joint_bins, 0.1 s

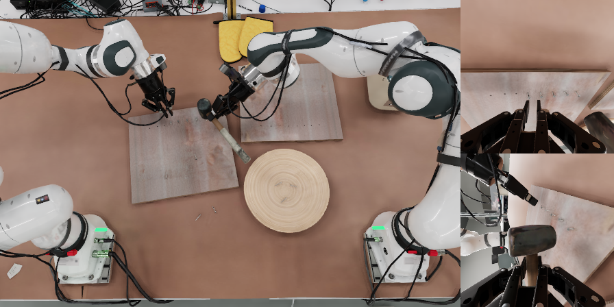R joints 15 46 32 -96 53 128 -35, 383 82 127, -50 72 -48, 28 -39 -88, 25. L joints 25 35 -48 -120 1 127 -34, 436 257 72, -41 -29 -87, 26 -95 20, 18. Camera -97 -4 1034, 36 3 -93, -1 -100 -3

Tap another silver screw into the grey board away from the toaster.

128 128 128 128 128 128 128 1 130 117 123 117 126 142 124 50
